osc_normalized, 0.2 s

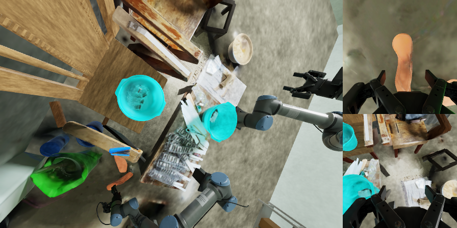R 274 -462 863, 38 -16 -91, -24 -97 7, 88. L 575 747 94, 0 0 -100, 76 -65 0, 88. Camera 928 -11 1202, -42 -7 -91, -80 -44 40

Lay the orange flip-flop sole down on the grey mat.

[0.000, 0.000, 0.000, 0.000, 0.000, 0.000, -1.00, 0.062, 0.075, -0.101, 0.000, 0.000, 0.000, -1.00]
